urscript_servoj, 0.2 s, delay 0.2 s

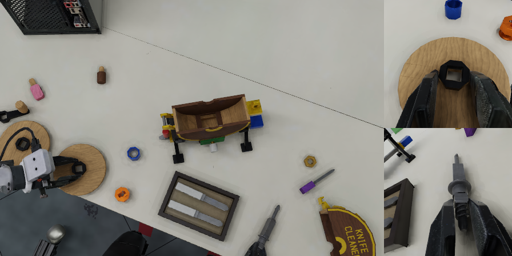R joints 18 -48 57 -20 43 -46 -39, 186 -153 15, 94 1 -33, -14 -89 -44, 12. L joints 19 76 -16 21 -57 -34 -56, 196 273 26, 55 -66 -52, -77 -64 -1, 31. Camera 105 -38 942, 28 11 -95, 37 -93 0
servoj([0.3209, -0.8402, 0.9989, -0.3466, 0.7473, -0.7977, -0.6783]) # right
rq_move(217) # right
servoj([0.3365, 1.3264, -0.2718, 0.3723, -0.9864, -0.5896, -0.9691]) # left
rq_move(159) # left

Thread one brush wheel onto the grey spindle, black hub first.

rq_move(255) # right
servoj([0.6482, 1.5647, -0.0365, -0.1240, -0.7818, -0.7279, -0.3574]) # left
rq_move(255) # left
